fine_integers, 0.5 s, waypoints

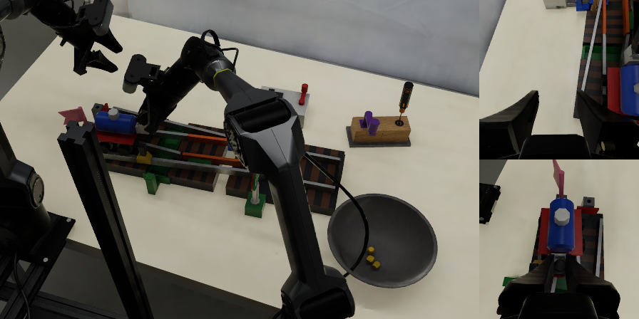R 274 177 137, -15 59 -79, 97 25 0, 13. L 365 298 179, 34 -49 -80, -93 -32 -20, 47. Camera -360 -317 960, 57 25 -78, 40 -92 0
27353,17744,13674,-15781,-20336,-5331,1326,36455,29793,17931,22413,-17064,8880,4748

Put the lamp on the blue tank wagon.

27363,17760,12803,-15780,-20317,-5347,0,36443,29791,17923,22426,-17056,8858,4752
